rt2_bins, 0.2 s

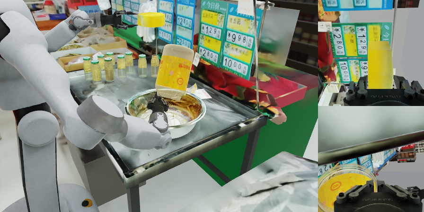R 515 -147 196, 50 86 9, -86 48 19, 6. L 598 201 469, 88 -47 0, 0 0 100, 54. Camera -8 -1005 702, 46 74 -49, 85 -53 0

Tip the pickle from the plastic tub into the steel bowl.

0 128 127 154 136 101 125 255 128 128 128 128 128 128 147
